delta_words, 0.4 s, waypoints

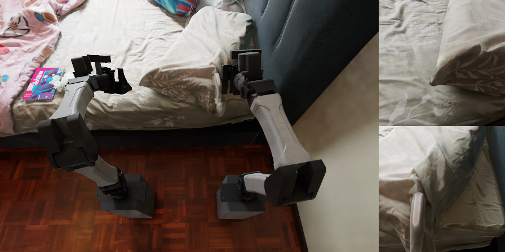R 169 622 498, -2 63 78, 100 0 3, 74. L -295 699 563, 40 59 70, 92 -23 -33, 74. Camera 838, -1 88 47, 100 1 0

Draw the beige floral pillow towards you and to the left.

R left 44 down 25 away 13 tipaway 0 L left 7 down 64 away 63 tipaway 5 cw 24 tipright 14
